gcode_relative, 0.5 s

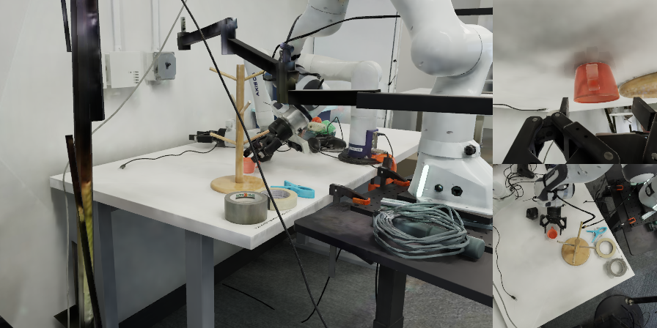R 600 51 48, 30 73 -61, -91 40 3, 81. Camera -438 1035 391, 71 -66 -25, -68 -73 1

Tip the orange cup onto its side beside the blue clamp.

G91 G1 X0.3 Y0.7 Z-1.2 A-0.1 B-0.1 C-0.1 S16.5
